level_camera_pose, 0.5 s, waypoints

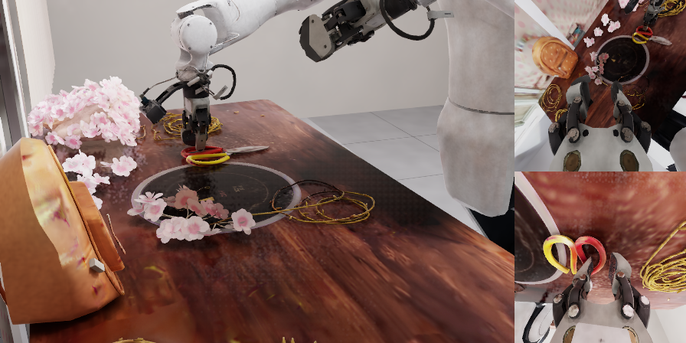R -134 421 1170, -1 100 -3, -43 2 90, 29. L 85 140 809, -76 58 29, 50 25 83, 35. Camera 438, 0 38 92, 100 0 0
R467605542499600497457502590029 L521535452424558529550525583035

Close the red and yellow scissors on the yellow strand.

R466587543498600496457502590030 L521535452424558529551525583036
